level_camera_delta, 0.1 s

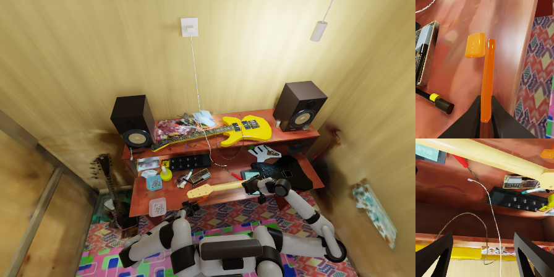R 236 918 429, -29 78 55, -88 1 -48, 63. L -82 1206 403, 58 53 62, 41 47 -78, 10. Camera 1228, 0 77 64, 100 0 0

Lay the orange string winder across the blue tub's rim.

R500500500500500500501 L499496500501499499494
